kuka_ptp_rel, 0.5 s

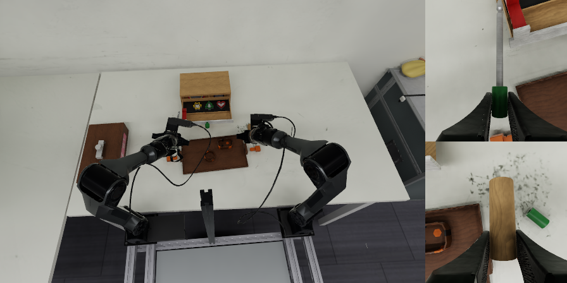R joints 29 95 -50 -32 29 59, 336 -163 72, 46 -1 -89, -5 -100 -1, 27. L joints -35 89 -44 54 27 -63, 341 173 100, 62 4 -78, -18 -97 -19, 17. Camera -171 18 954, 49 -1 -87, -5 -100 -1

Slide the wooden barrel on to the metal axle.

R: PTP_REL {A1 -4.81, A2 -7.30, A3 2.80, A4 27.45, A5 -0.01, A6 -46.07}
R: GRIP(15.5)
L: PTP_REL {A1 -0.58, A2 -8.42, A3 4.98, A4 -2.91, A5 -6.41, A6 21.07}
L: GRIP(1.0)
